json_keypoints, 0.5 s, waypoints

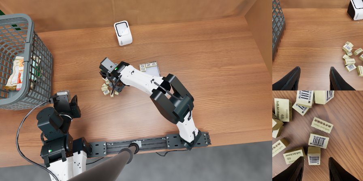R 325 63 51, 21 12 -97, 76 -65 8, 33. L 225 268 183, 87 1 -50, 1 -100 -1, 40. Camera 20 -10 824, 32 -2 -95, -9 -100 -1
{"right": {"points": [299.7, 47.8, 167.6, 304.5, 79.8, 49.1, 344.9, 45.5, 53.3]}, "left": {"points": [120.4, 266.9, 243.1, 224.7, 238.3, 183.1, 224.3, 298.0, 183.6]}}

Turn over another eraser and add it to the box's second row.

{"right": {"points": [300.1, 50.4, 150.7, 301.4, 79.8, 31.2, 342.5, 45.1, 35.4]}, "left": {"points": [121.0, 267.6, 243.1, 225.2, 238.4, 183.2, 224.7, 298.9, 183.3]}}
